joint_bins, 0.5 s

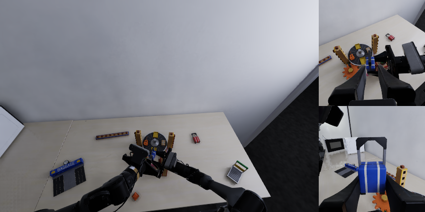R joints 36 86 -34 -36 -51 25, 263 15 264, 45 89 -4, 89 -45 -1, 40. L joints -69 72 -77 35 61 -49, 218 37 369, 70 -37 -61, -45 -89 2, 22. Camera -40 7 971, 69 -4 -72, -3 -100 2

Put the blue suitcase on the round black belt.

128 129 128 128 126 127 70 132 131 130 127 122 128 54
